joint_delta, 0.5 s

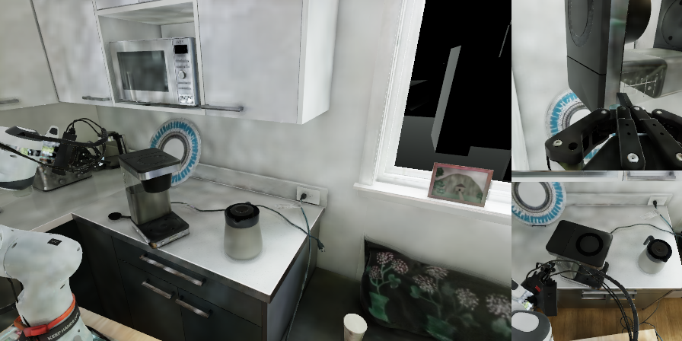R joints 11 -44 32 -152 -49 135 3, 411 197 343, 81 -35 -46, -42 18 -89, 0. Camera -283 -719 693, 86 36 -37, 38 -93 -1

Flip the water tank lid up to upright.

R415567492522426571533500
